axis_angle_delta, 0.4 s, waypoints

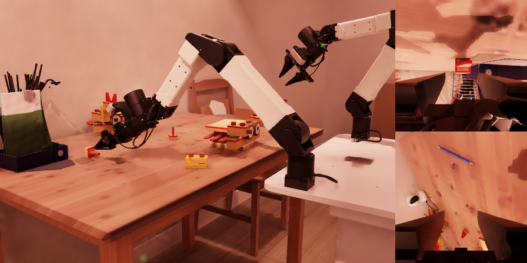R 307 -324 217, 70 9 -71, -71 26 -66, 46. L 614 361 42, 83 22 -51, -26 97 -1, 53. Camera -296 1139 334, 56 -80 -21, -82 -58 0

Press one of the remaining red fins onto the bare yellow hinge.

right position: 0.0 0.0 0.0; rotation: 0.86 0.48 0.18 0.1; gripper: 4.6
left position: 0.2 0.1 -0.1; rotation: 0.48 -0.42 -0.77 0.6; gripper: 5.3
